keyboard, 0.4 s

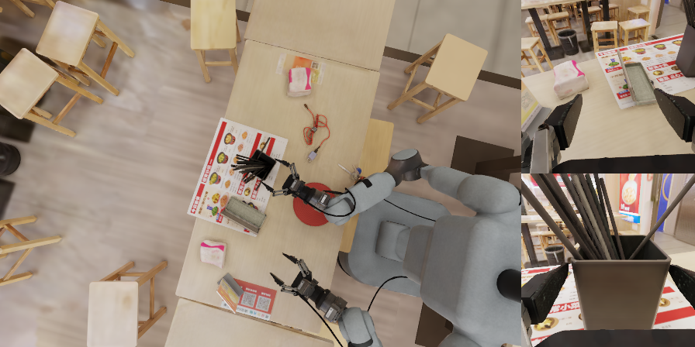R 26 1026 102, -85 6 53, 53 0 85, 100. L 58 974 -228, -76 42 50, 55 0 84, 74. Camera 1142, 0 100 9, 100 0 0

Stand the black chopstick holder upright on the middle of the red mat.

R> a30 w19 x3 L> x1
